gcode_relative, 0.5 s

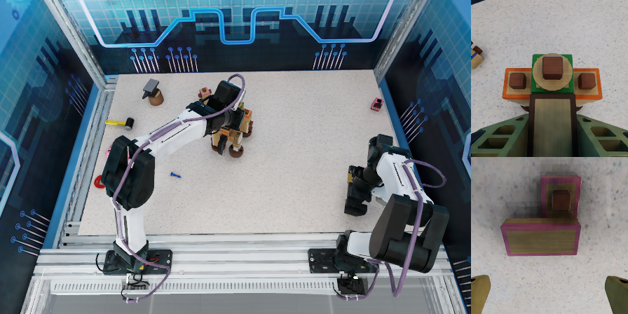R 186 -345 64, 1 12 -99, -96 28 2, 91. L 441 17 151, 63 -24 -74, -39 -92 -3, 31. Camera -165 -2 933, 49 1 -87, -1 -100 -2

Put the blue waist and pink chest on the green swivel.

T1 G91 G1 X-0.2 Y0.0 Z-0.2 A-0.3 B-0.1 C0.0 S92.1
T2 G91 G1 X0.5 Y0.4 Z-0.9 A-0.1 B0.0 C-0.1 S17.7
